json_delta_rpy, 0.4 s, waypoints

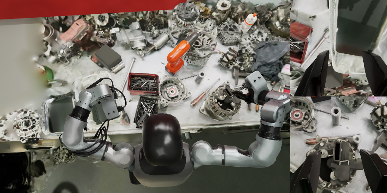R 246 -317 238, 55 33 -76, 52 -86 1, 48. L 247 210 157, 16 5 -99, -30 95 0, 44. Camera 1 59 958, 30 -1 -95, -3 -100 0

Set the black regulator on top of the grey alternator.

{"right": {"position": {"x": 0.7, "y": 3.4, "z": 1.2}, "rotation": {"roll": 0.5, "pitch": -0.2, "yaw": 0.7}, "grip": 0.60}, "left": {"position": {"x": 0.0, "y": 0.0, "z": 0.1}, "grip": 0.55}}
